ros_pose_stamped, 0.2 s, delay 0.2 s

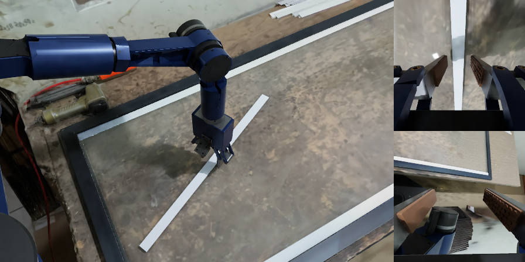R 237 -501 324, 55 7 -83, 51 -81 28, 75. L 392 253 34, 0 0 -100, 54 84 0, 41. Camera 9 241 754, 54 7 -84, 7 -100 -4
right_pose: {position: {x: 0.2365, y: -0.5014, z: 0.3242}, orientation: {x: 0.908, y: 0.301, z: 0.286, w: 0.057}}
right_gripper: {position: 0.0750}
left_pose: {position: {x: 0.3924, y: 0.2532, z: 0.0339}, orientation: {x: -0.279, y: -0.960, z: 0.000, w: 0.002}}
left_gripper: {position: 0.0412}

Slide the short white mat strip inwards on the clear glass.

right_pose: {position: {x: 0.2384, y: -0.5020, z: 0.3252}, orientation: {x: 0.908, y: 0.301, z: 0.287, w: 0.056}}
left_pose: {position: {x: 0.3924, y: 0.2529, z: 0.0307}, orientation: {x: -0.280, y: -0.960, z: -0.001, w: 0.001}}
left_gripper: {position: 0.0424}
